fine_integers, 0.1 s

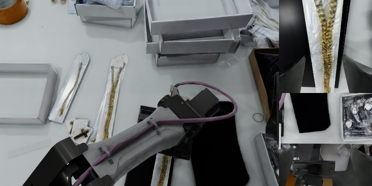R 274 -270 304, 45 1 -89, 3 -100 1, 87. L 292 -73 23, 17 3 -98, -15 -99 -6, 58. Camera 108 -15 703, 47 3 -88, 7 -100 0
27400,-26970,30392,-30563,-444,-7218,8700,29244,-7266,2314,-30776,2411,-2647,5814

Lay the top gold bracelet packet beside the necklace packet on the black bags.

27406,-26971,30405,-30562,-447,-7229,8700,29500,-7521,4456,-31076,2374,-3253,5832
